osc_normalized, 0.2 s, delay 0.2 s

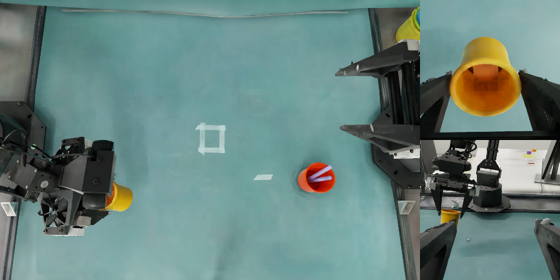R -2 -183 306, 1 100 2, 100 -1 4, 66. L -112 194 125, -15 -35 -93, -99 2 15, 57. Camera -132 6 668, 21 -1 -98, -1 -100 1

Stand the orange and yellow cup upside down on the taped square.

[0.000, 0.000, 0.000, 0.000, 0.000, 0.000, -0.99, 0.077, -0.106, 0.039, -0.222, 0.020, 0.019, -0.32]
